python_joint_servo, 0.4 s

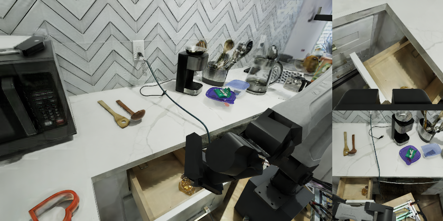R joints 82 79 43 -21 28 14, 112 281 61, 54 41 -74, 78 -57 25, 0. Camera -73 503 474, 72 -44 -53, -49 -87 5
arm.servo_j([1.427, 1.387, 0.756, -0.360, 0.491, 0.247])
arm.gripper.move(0.000)

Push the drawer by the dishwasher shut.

arm.servo_j([1.587, 1.615, 0.551, 0.044, 0.589, 0.359])
